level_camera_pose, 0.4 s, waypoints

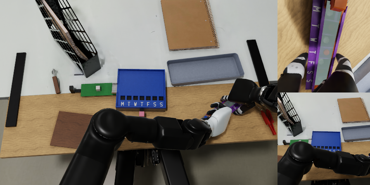R 325 881 362, -11 99 11, -70 -16 70, 53, tips 10 32 210, 15 100 204, -3 54 137, -25 64 135, -47 75 135. L 237 854 300, -3 92 40, 100 -1 9, 8, tips 9 63 194, 17 125 183, 25 88 133, 47 95 126, 69 106 120. Camera 891, 0 91 42, 100 0 0
R581720340489599511430484570053t500500500i500500500m500500500r500500500l500500500 L559713325497592540600499509008t500500500i500500500m500500500r500500500l500500500

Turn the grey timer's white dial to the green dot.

R581720341488599512430483569057t500501500i500499500 L559713325497591540600499509013t500499500
